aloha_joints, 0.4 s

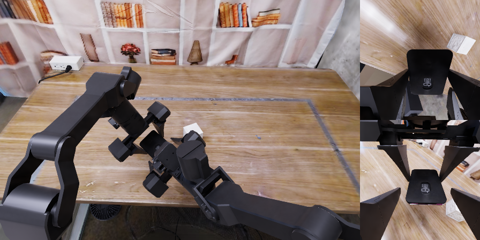R joints 42 106 56 27 4 -20, 396 82 133, 74 55 -38, 67 -66 34, 86. L joints -9 122 112 -72 22 -53, 427 115 130, 7 -38 -92, 66 -67 33, 60. Camera 50 28 644, 68 1 -73, 2 -100 0
[-0.159, 2.133, 1.949, -1.248, 0.376, -0.930, 0.69, 0.725, 1.844, 0.974, 0.478, 0.076, -0.346, 0.99]

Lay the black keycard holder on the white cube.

[-0.159, 2.133, 1.949, -1.248, 0.376, -0.930, 0.23, 0.730, 1.863, 1.009, 0.438, 0.089, -0.335, 1.00]
